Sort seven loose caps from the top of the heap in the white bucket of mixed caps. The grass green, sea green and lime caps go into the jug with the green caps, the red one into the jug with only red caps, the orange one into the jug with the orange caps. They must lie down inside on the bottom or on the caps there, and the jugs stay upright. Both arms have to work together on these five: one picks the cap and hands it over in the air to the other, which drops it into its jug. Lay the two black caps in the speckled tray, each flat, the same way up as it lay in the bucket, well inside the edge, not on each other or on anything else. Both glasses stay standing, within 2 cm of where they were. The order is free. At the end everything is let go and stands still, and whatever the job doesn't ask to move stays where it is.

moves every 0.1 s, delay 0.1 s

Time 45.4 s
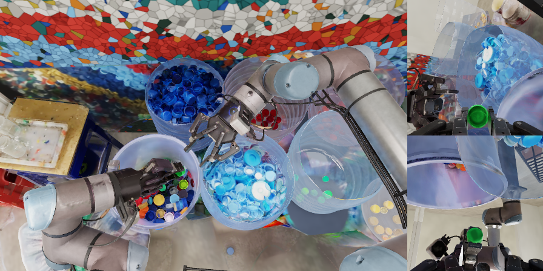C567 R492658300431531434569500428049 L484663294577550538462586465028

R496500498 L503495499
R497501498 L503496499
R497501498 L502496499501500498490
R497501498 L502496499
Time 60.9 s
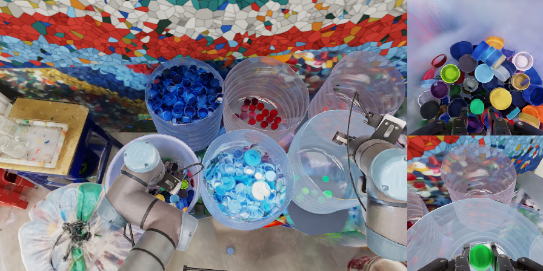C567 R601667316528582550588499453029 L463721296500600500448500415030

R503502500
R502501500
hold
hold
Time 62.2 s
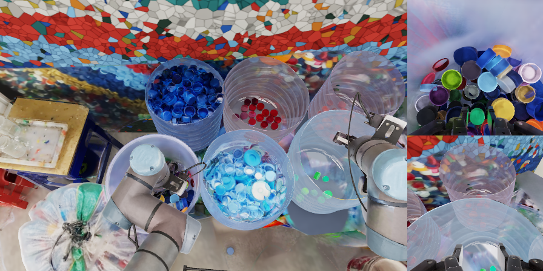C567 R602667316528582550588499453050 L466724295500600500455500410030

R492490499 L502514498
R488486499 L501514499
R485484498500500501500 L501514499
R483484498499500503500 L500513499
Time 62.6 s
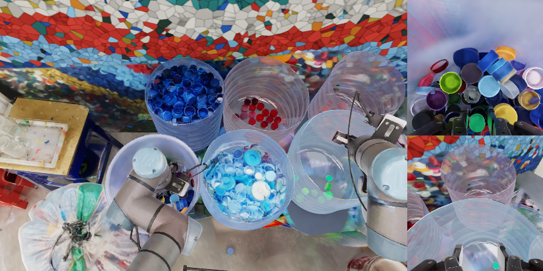C567 R601666316527582550588499452050 L467727294500600500457500410030

R481485498498501504500 L500512499
R485488499498500503500 L500509500
R483490499497501504500 L500508500
R482491498497501505500 L500508500
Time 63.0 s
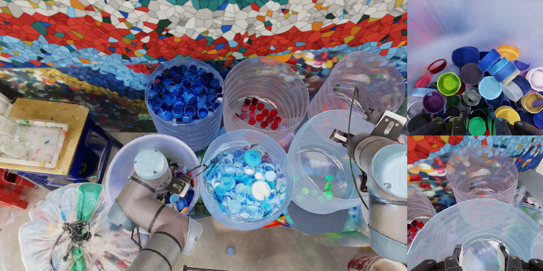C567 R597662315526583549588501452050 L467730294500600500457500410030

R480491498496501507500 L500506499
R478491498496501508500 L500505499
R477491498495501508500 L498503500
R476491498494501509500 L496503501
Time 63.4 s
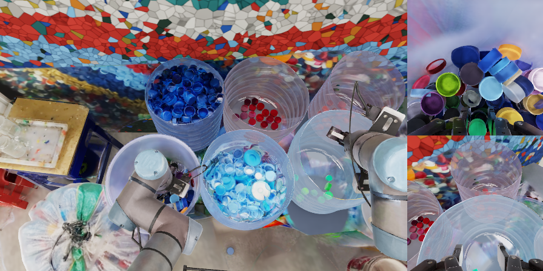C567 R592660315522586546587504451050 L467731294500600500457500410030

R481493498495501507500 L496502501
R481494498495501507500 L494502502
R480495498495501507500 L493501503
R478495498494502508500 L492501504
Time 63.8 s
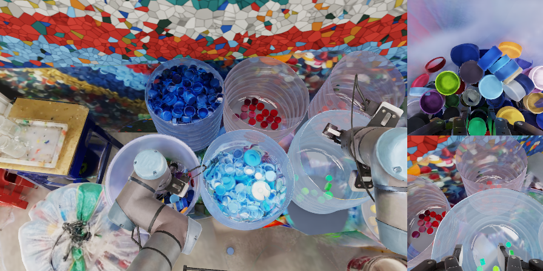C567 R588658314517589542586507450050 L466732294500600500457500410030

R476495497494502509500 L492501504
R481496498495501508500 L494500504
R481496498494501508500 L496500503
R480496498494501509500 L497500502
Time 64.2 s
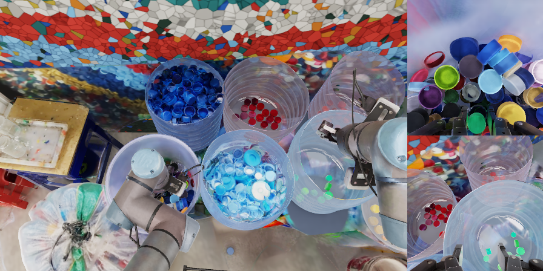C567 R583657313511592537585510449050 L464732295500600500457500410030

R478496498493502510500 L498500501500500500470
R477496498492502511500 L499500501500500500470
R482497498494502508500 L500500501500500500470
R481497498493502509500
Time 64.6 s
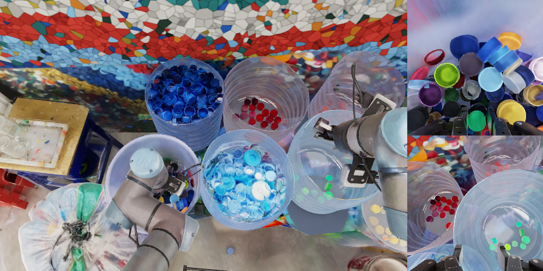C567 R578656312504595532584514447050 L464732295500600500457500410027

R480497498493502509500 L500500500500500500476
R484498499494502507500 L500500500500500500476
R483498498494502508500 L500500500500500500476
R481498498493502509500
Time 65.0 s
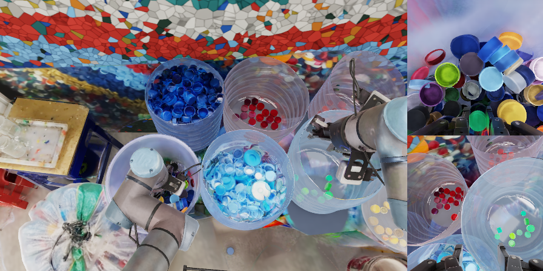C567 R573655312498596526582516445050 L464732296500600500457500410024

R479497498492503511500 L500494500
R477497498491503512500 L500488500
R475497497490503512500 L500482500
R475497497490503512500 L500477500
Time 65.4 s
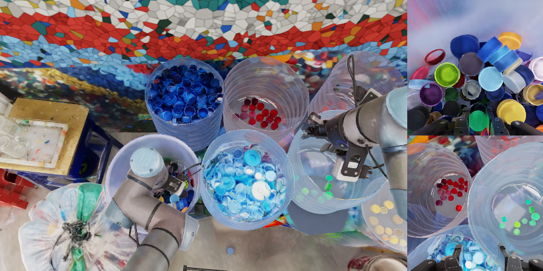C567 R568655311491598520579519442050 L463732295500600499457499410024

R480498498491502510500 L500480500
R480498498491502510500 L501479500
R479499498491502511500 L501479500
R477499498490503511500 L502477500
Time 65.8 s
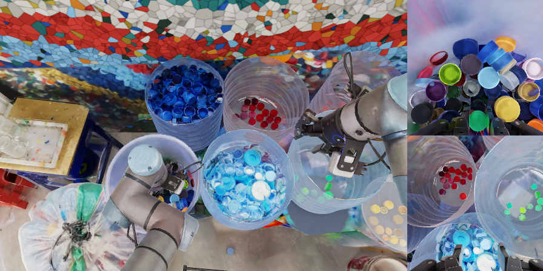C567 R563654310482598512576521439050 L463727295500600499457499410024

R476498497489503512500 L502475500
R475498497489503512500 L504474500
R475498497488503513500 L505474499
R474499497488503513500 L505474499
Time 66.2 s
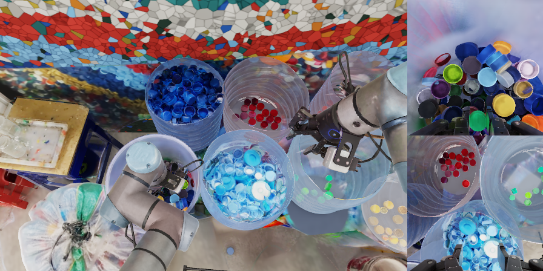C567 R557654309473596504573523435050 L464721295500600499457499410024

R475499498489503512500 L506475499
R475499498488503512500 L506475499
R475499498488503512500 L507475498
R475499497488503512500 L507475498
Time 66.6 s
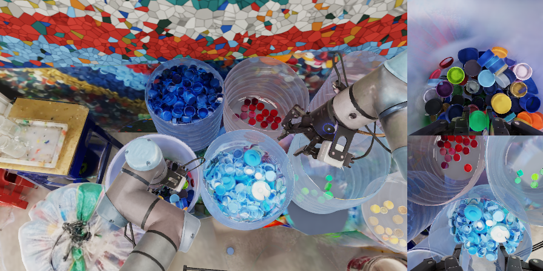C567 R551653308464593495569523431050 L465716295500600500457499410024

R476499497488503512500 L508476498
R476499497488503512500 L508476498
R476499497488502512500 L508476498
R475499497488502512500 L509475498
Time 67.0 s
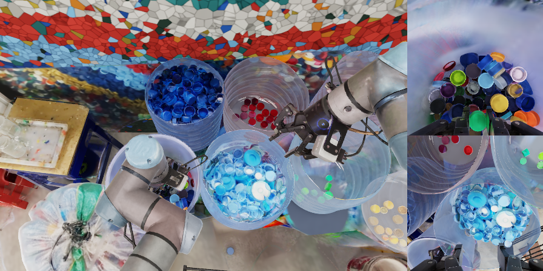C567 R545653307455588487565523427050 L467710295500600500457499410024

R475500497488502512500 L509475498
R475500498488502512500 L509475498
R475500498488502511500 L509475498
R474500498487502511500 L510475498
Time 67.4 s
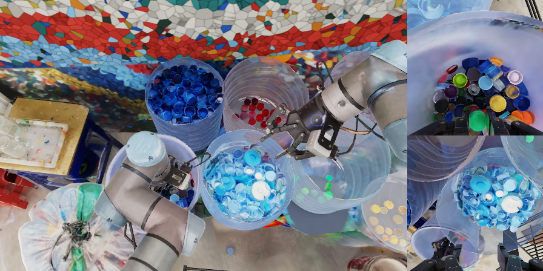C567 R539653306446581479562521424050 L469705295500600500457499410024

R474500498487502511500 L510475498
R479500498490502509500 L508480498
R479500497490501509500 L508480498502500498490
R479501497490501509500 L508480498503501495490
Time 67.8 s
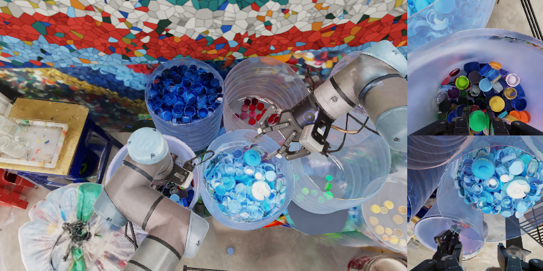C567 R534653305439574472558518421050 L471699294500600500457500410024

R477501497489501509500 L509478498504501493490
R476501497489501509500 L510477498505501492490
R479501497490501508500 L509481497504501493490
R478501497491501508500 L508481497505503491490
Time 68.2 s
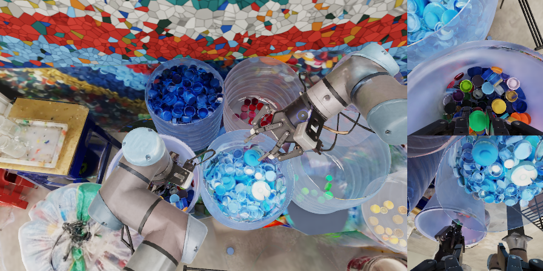C567 R529653304433567466556515419050 L473694294504600503457504410024

R478501497490501508500 L509480498507505489490
R476501497490501509500 L509479498509508487490
R481501498492501507500 L508482498508507489490
R480501498492501507500 L508482498509509488490
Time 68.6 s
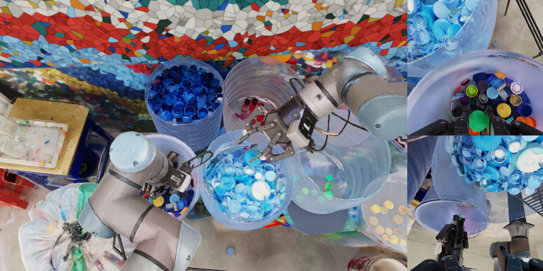C567 R524653303429559462555512417050 L475690294513599508454513412024

R479501498492500507500 L508481498511510487490
R480502497492500506500 L508482498511510487490
R479502497491500507500 L508480498513511485490
R478502497491500507500 L509479498514512484490
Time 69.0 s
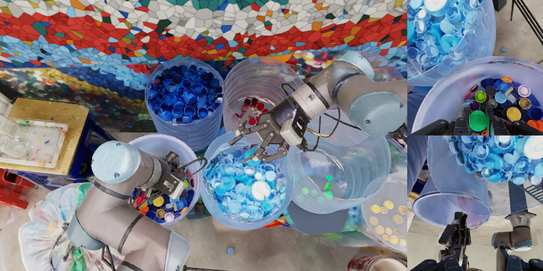C567 R519653302426552458554509416050 L477685293524596515449525417024

R480502497492500506500 L508481498513511486490
R479502497492500506500 L508480498515511485490
R478502497492500506500 L509479498516512485490
R481502498494500505500 L507482498514510487490
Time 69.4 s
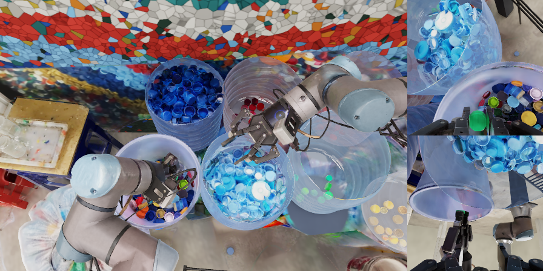C567 R514654301423545455553506415050 L479681293537590523446541426024

R480503497494500505500 L507481498516511486490
R479503497494500505500 L508480497517511486490
R482503497494500505500 L507483498515510487490
R481503497494500504500 L507481497517509487490
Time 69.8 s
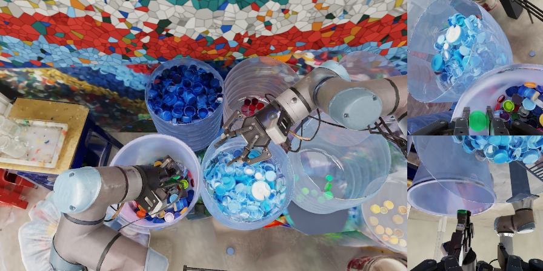C567 R510654301421539453553504415050 L481676293549582530445556438024

R480503497494500504500 L507480497517509487490
R481503497495500504500 L506481498516508488490
R481504497496500503500 L506480498516508488490
R481504497497500503500 L506481498515507489490
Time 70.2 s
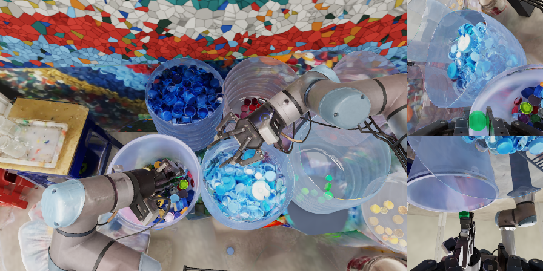C567 R505655300420534451553501415050 L483672293560571537448569451024

R481504497497500502500 L506481498514506490490
R482504497 L505484498513505491490
R483505497 L505485498511504492490
R485505498 L504486498510504492490
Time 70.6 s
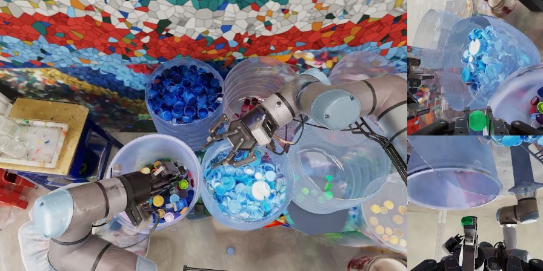C567 R501655299419532450552500415050 L484667293567561542452579462024

R486505498 L504487498508503493490
R487505498 L503489498507502494490
R488504498 L503490498506502495490
R489504498 L502491498505501495490
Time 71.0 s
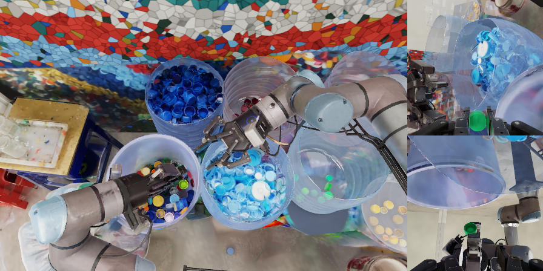C567 R498656298419531450552500415050 L485663293572554545456584470024

R491504498 L502493499504501496490
R492504498 L502493499503501496490
R493504498 L501494499502501497490
R493504498 L501494499502500497490
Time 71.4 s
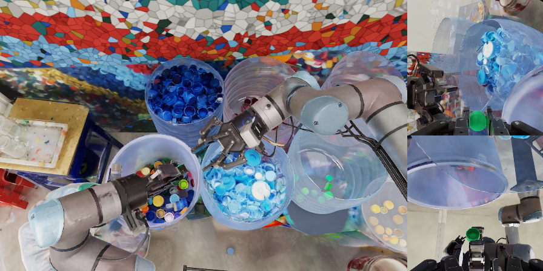C567 R495656298419531450552500415050 L486661293574549546458587474024

R494503498 L501495499502500497490
R494503499 L501495499
R494503499 L501496499
R495503499 L501497499
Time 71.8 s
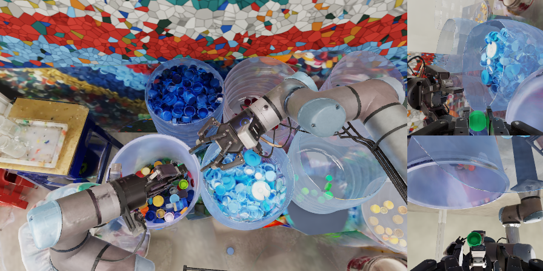C567 R494657298419531450552500415050 L486660293575547547460588475024

R495503499 L500498499
R496503499
R496503499
R495503499
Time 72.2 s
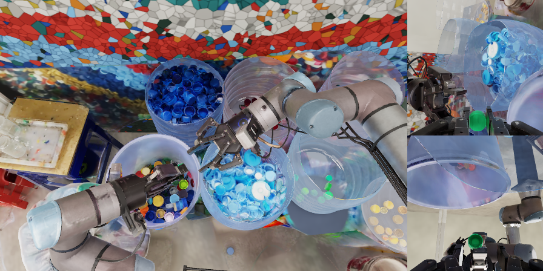C567 R493657298419531450552500415050 L486659292575546547461589476024

R495503499
R495503499
R495503498
R495503498
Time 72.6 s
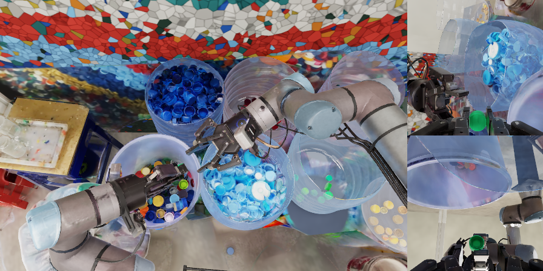C567 R492657297419531450552500415050 L486659292575546547461589476024

R496503498
R497503499
R498503499
R498502500
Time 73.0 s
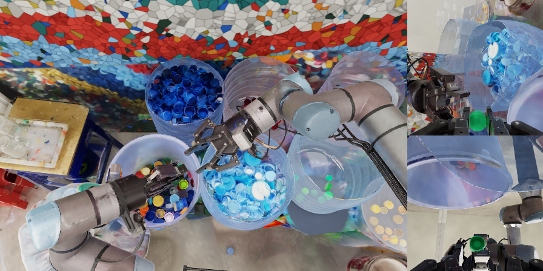C567 R491658297419531450552500415050 L486659292575546547461589476024

R499502500
hold
hold
hold
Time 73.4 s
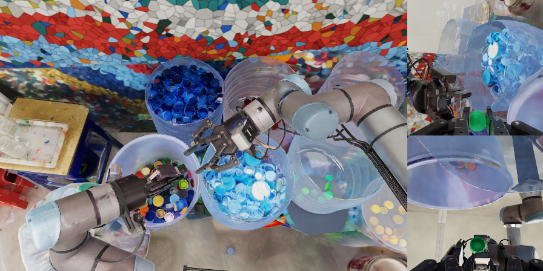C567 R491658297419531450553500415050 L486659292575546547461589476024

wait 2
R495502497
R490504495
R485506493
R482507492
R480508491
R480509491
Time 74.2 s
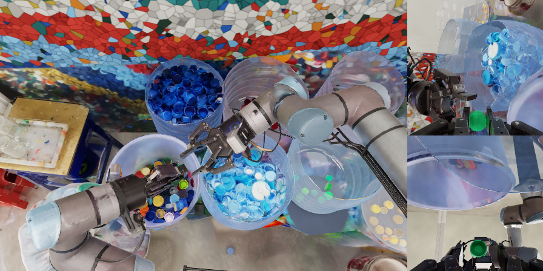C567 R488659296419531450553500415050 L486659292575546547461589476024

R484507493
R489505495
R494502497500500501460
R497501499500500501460
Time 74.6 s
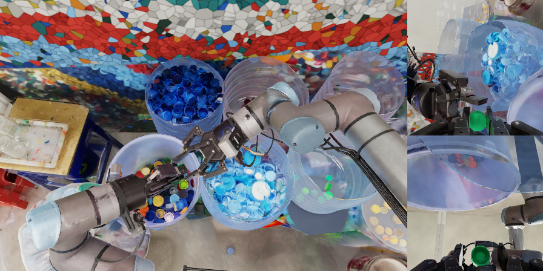C567 R484661294419531450553500415050 L486659292575546547461589476024

R499500500500500501460
hold
R500500500500500500461
R500499501500500500470 L503500498
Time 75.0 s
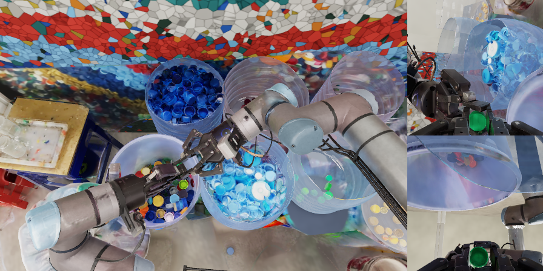C567 R484662293419531450553500415030 L486659293575546547461589476024

R500499501500500500470 L503499498
R500499501500500500470 L503499498
L503499498
L503499498
L503499498
L503499498
L502499498500501499515
L502499497500501499515
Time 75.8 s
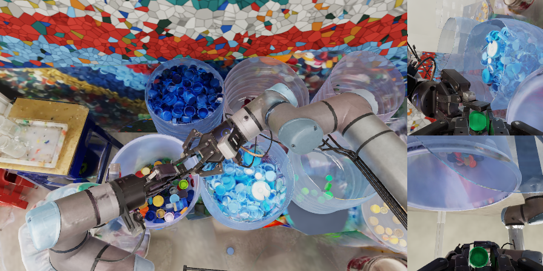C567 R484662293419531450553500415029 L486659293575546547461589475024

L498496495500501499515
L494494493500501499515
R501498503500501500473 L490493490500501499509
R500500500500500500476 L500500500500500500500
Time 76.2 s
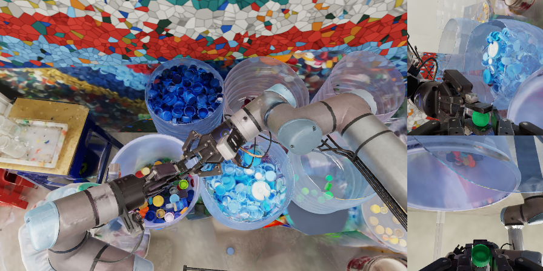C567 R483662293419531449553499415024 L486659292575546547461589476039

R500500500500500500476
R500500500500500500476 L503502501
L503502501
L502501501
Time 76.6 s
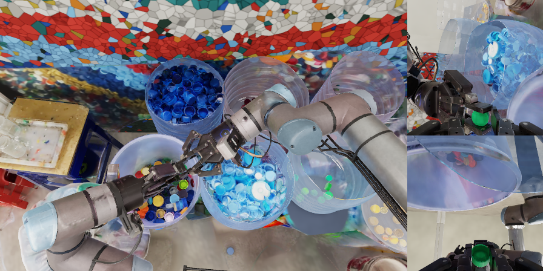C567 R483662293419531449553499415024 L485658292575546547461589476039

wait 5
L497497498
L493495496
L490493494
L487492492
R506499502502500497490 L488500493499500502500
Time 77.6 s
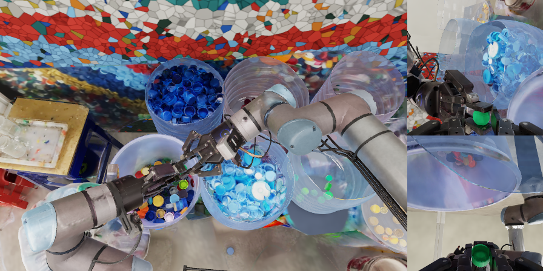C567 R483662293419531449553499415024 L485658292575546547461589476039

R512499503504500494490 L490509495497500504500
R517498504506500490490 L492517497496500506500
R521497505508500488490 L494522499495500508500
R518497504507500490490 L495519499496500507500
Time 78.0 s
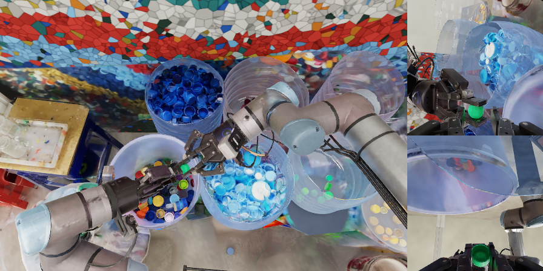C567 R486662293421535450553499415024 L482659291574548546459587474039

R519497505508500489490 L496520499495500508500
R520497505508500487490 L496520499495500509500
R522497505509500485490 L496522500494500510500
R519497504508500487490 L496519500495500509500
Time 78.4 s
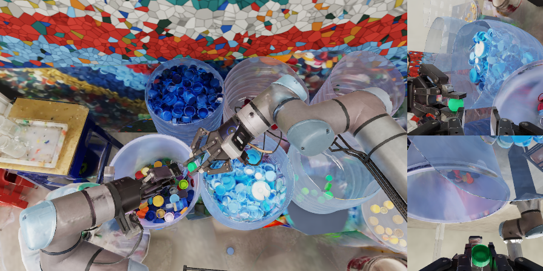C567 R490662294425546452553499415024 L481664291571555544453583471039

R520497505509500485490 L496520500493499509500
R520496505510500484490 L496520500491499509500
R521496505511500483490 L497520499490498509500
R522496504512500481490 L496522499488496509500
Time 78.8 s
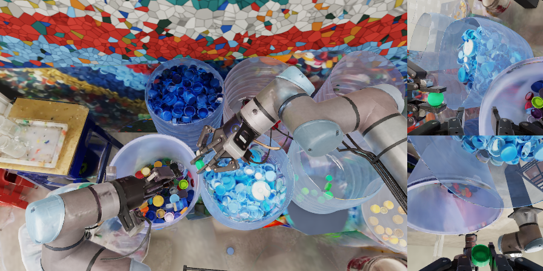C567 R495662296432558456553499415024 L480669291566563541447578465039

R522495504513500480490 L496523499486495509500
R520496504512500481490 L497521499487494508500
R521495504513500480490 L497522499485493508500
R521495505513500479490 L497523499483491508500
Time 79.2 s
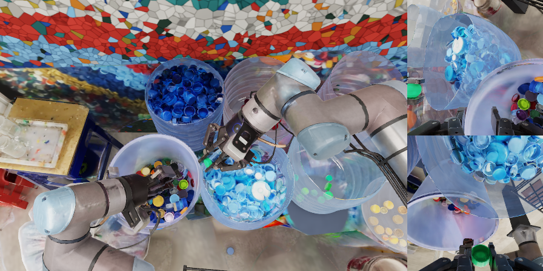C567 R501661297442573463553499415024 L480674291560572536444570455039

R519495504512500482490 L497520499485492506500
R520495504512500481490 L496521499484490507500
R521495504513500480490 L496522499483489507500
R518495504511500482490 L497519499485490506500
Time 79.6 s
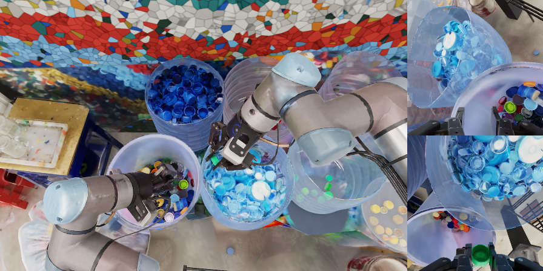C567 R506661298455584471553499415024 L479679290553579530444560443039

R519495504512500481490 L497520499483489507500
R520494504513500479490 L497521499482487507500
R517495504512500482490 L497519499485489506500
R519494504512500481490 L497520499484487507500
